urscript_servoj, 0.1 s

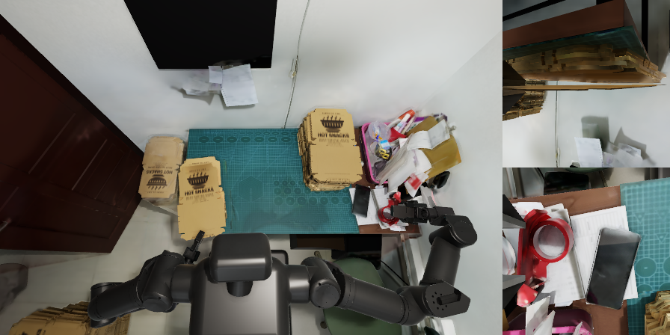R joints 61 -71 -57 -70 10 -31 64, 258 -704 163, 23 -2 -97, 97 -9 23, 50. L joints 33 61 -55 -114 128 -38 -57, 175 215 43, 92 -39 -3, 3 0 100, 2. Camera 65 -36 1237, 36 1 -93, 0 -100 -1
servoj([1.0635, -1.2310, -1.0022, -1.2282, 0.1794, -0.5347, 1.1167]) # right
rq_move(135) # right
servoj([0.5824, 1.0637, -0.9524, -1.9925, 2.2361, -0.6578, -1.0022]) # left
rq_move(250) # left

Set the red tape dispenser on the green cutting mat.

servoj([1.0490, -1.2319, -0.9803, -1.2192, 0.1838, -0.5391, 1.1254]) # right
rq_move(255) # left
